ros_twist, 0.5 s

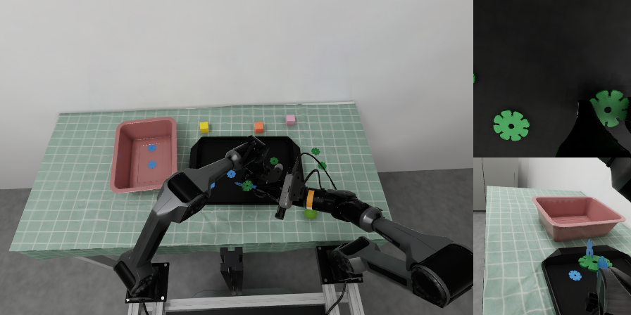R 192 -66 210, 40 87 -30, 92 -37 15, 1. L 298 -63 29, -1 -3 -100, -83 55 -1, 32. Camera -111 20 932, 49 -3 -87, -8 -100 -1

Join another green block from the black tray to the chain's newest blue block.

right_twist: {linear: {x: 0.000, y: 0.000, z: 0.000}, angular: {x: 0.00, y: 0.00, z: 0.00}}
right_gripper: {position: 0.000}
left_twist: {linear: {x: 0.040, y: 0.188, z: 0.079}, angular: {x: -0.35, y: -0.13, z: 0.13}}
left_gripper: {position: 0.025}
